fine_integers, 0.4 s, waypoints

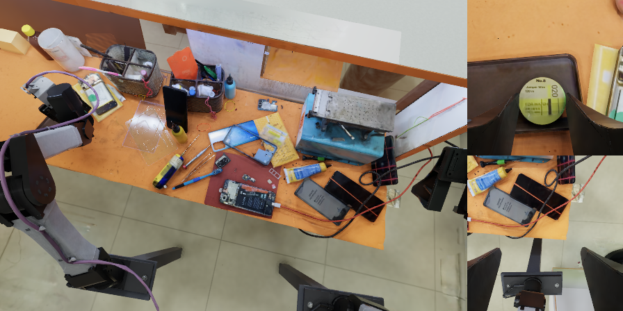R 275 -356 326, 51 0 -86, -1 -100 0, 87. L 454 595 24, 43 80 -41, 88 -48 0, 48. Camera 154 1 774, 28 4 -96, 15 -99 0
27471,-35601,32649,-30282,193,-8346,8700,45378,59522,2396,-19379,-11507,-12504,4817

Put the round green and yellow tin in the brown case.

27476,-35600,32659,-30279,195,-8354,8700,45363,59500,2247,-19413,-11488,-12472,6317
